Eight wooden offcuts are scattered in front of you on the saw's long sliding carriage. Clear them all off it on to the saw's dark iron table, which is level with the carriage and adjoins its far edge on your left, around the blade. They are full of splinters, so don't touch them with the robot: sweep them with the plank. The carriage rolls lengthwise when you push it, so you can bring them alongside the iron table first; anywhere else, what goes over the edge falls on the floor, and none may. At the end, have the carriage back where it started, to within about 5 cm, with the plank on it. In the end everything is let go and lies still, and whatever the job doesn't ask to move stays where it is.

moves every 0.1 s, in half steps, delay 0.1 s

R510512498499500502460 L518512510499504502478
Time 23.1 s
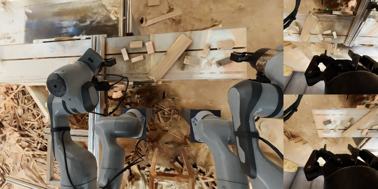C579 R584661298502588547400501502088e566615149 L426661300502588547400503499087e436616150

R520524499496498505460 L536522520496506502478
R535542499493498508460 L562540538493510502481
R543550500493498508460 L576548547492512503492
R554564499491496508460 L592558556490516505500
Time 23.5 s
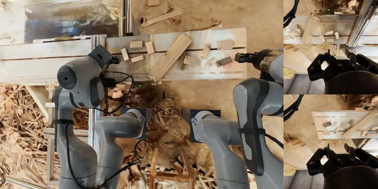C579 R588665297498590544400497501064e567614150 L433665303503589545400501504065e434612154

R561572497488496511460 L601562561488518505500
R568580498488496514460 L604564563488518505500
R568580498488496514466 L604564566489516504500
R566580497488496514475 L602562562489516504500
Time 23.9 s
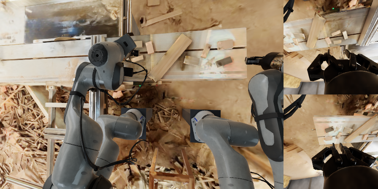C579 R601683296488593535401488500020e572605160 L456680316505593535402498518066e433596178

R567578499487496512485 L602564562488518505500
R568580501488496514495 L604562563488518505500
R567580499488496514500 L604564563488518505500
R567580499488496514500 L602564562488518505500
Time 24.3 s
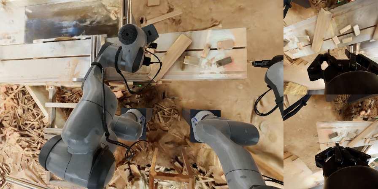C579 R615700294479594526402478499000e580596177 L478694328505596526405497532066e439589207

R565578501487496515500 L603564565488518505500
R568580501487496515500 L603564565488518505500
R569580499488494514500 L602564562486518507500
R561574500488496514500 L602564562488518505500
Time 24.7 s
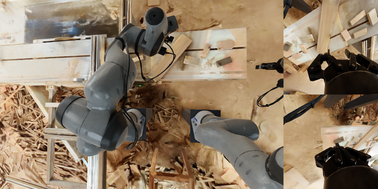C579 R627715293469594517405469499000e587591199 L497707339505598518410497544066e447592231

R540548506493498508500 L560536538493510505500
R542544507493496508500 L558536540493510505500
R528530501496498507500 L531516519495508503500
R548554494494498510500 L570542539492510503500
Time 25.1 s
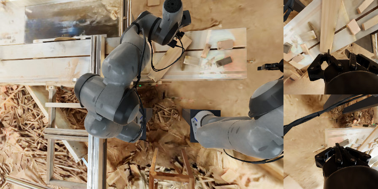C579 R638728292462592509407462500000e581596239 L514717349503599510416497554066e456602251

R553568503490496512500 L582558552490516505500
R555586497491496513500 L601570558488516505500
R541584504492498512500 L592574556488514505500
R509568508498500506500 L561566542495510503500
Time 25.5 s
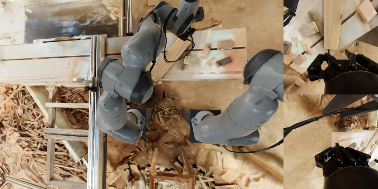C579 R648744291455589502411455501000e586611262 L531730358501600503422499562066e466617266

R496560505 L549564532497506503500
R487558502 L534566519
R485556503 L524564515
R487544502 L516552512
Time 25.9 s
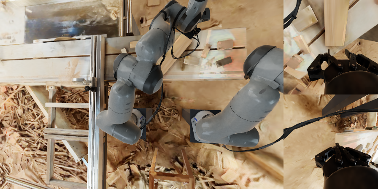C579 R647757291453588501412453501000e590618269 L541745364500600500424500565066e473633275

R492534501 L515544510
R499514502 L510524506
R502504501 L505506504
L499496502
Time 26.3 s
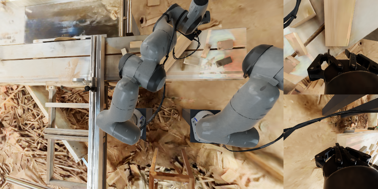C579 R645762291453588501412453501000e591621271 L543752365500600500424500565066e476640277

hold
hold
hold
hold
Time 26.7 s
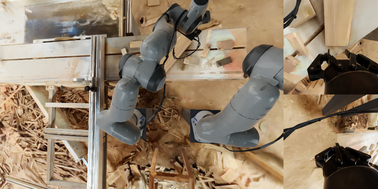C579 R645762291453588501412453501000e591621271 L543752365500600500424499565066e476640277

hold
L500506500
L500512500
L502512501
L502514501
L502514501
L502512501
